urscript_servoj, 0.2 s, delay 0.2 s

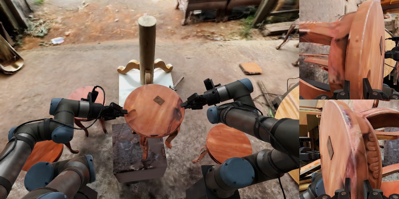R joints -78 -87 -142 -28 154 15, 327 -220 849, -7 90 -43, 3 -43 -90, 21. L joints -78 -62 -150 -65 27 8, 290 80 849, 15 -89 -44, 6 -43 90, 21. Camera -161 -12 1646, 55 -4 -83, -3 -100 3
servoj([-1.3570, -1.5137, -2.4851, -0.4903, 2.6938, 0.2607]) # right
rq_move(195) # right
servoj([-1.3631, -1.0782, -2.6184, -1.1424, 0.4711, 0.1349]) # left
rq_move(192) # left

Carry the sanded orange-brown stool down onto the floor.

servoj([-1.4306, -1.5256, -2.4170, -0.7018, 2.7051, 0.0895]) # right
rq_move(231) # right
servoj([-1.4651, -1.2363, -2.6114, -0.7952, 0.4679, -0.0914]) # left
rq_move(231) # left
